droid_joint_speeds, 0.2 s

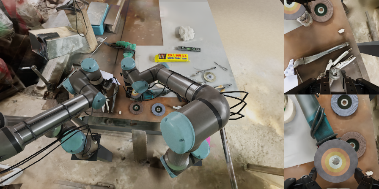R joints 122 -79 111 -122 -90 -46, 367 55 108, 0 0 -100, -98 21 0, 84. L joints 52 -110 134 -115 -90 -104, 330 241 137, 0 0 -100, -91 41 0, 28. Camera -135 -33 1038, 46 1 -89, 4 -100 1

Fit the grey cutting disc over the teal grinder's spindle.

[0.00, 0.01, 0.00, -0.02, 0.00, 0.01, 0.49, 0.00, 0.00, 0.00, 0.00, 0.00, 0.00, 1.00]
